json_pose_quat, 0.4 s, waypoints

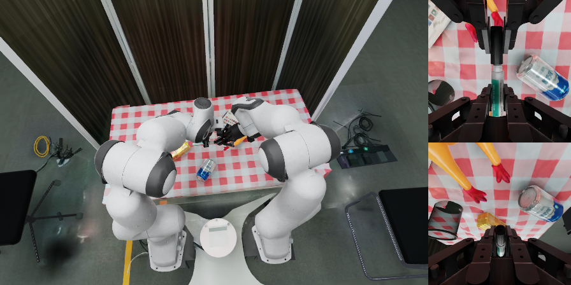R 422 -34 142, -3 72 -69, -100 -4 0, 14. L 418 40 142, 0 2 -100, -100 -5 0, 14. Camera -190 11 1254, 48 -1 -88, -6 -100 -2
{"right": {"position": [0.422, -0.034, 0.142], "rotation": [0.273, -0.664, 0.637, 0.281], "gripper": 0.014}, "left": {"position": [0.418, 0.040, 0.142], "rotation": [0.005, -0.724, 0.689, 0.006], "gripper": 0.014}}

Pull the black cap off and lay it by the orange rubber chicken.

{"right": {"position": [0.423, -0.056, 0.143], "rotation": [0.272, -0.664, 0.636, 0.282], "gripper": 0.000}, "left": {"position": [0.417, 0.041, 0.142], "rotation": [0.005, -0.725, 0.689, 0.007], "gripper": 0.000}}
